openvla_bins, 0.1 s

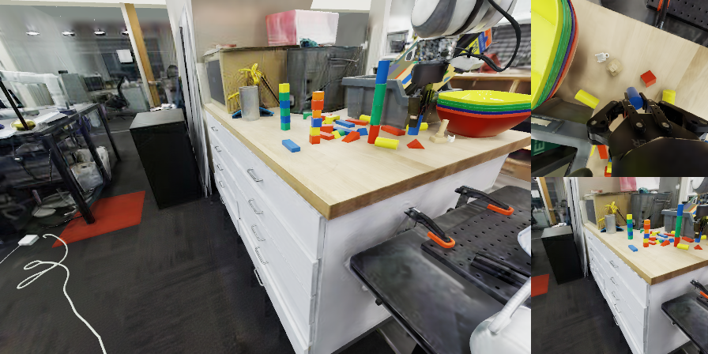R 471 -172 662, 7 89 46, -76 34 -55, 30. Camera 250, -6 -88 -47

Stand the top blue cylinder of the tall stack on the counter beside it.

128 128 128 128 128 128 0
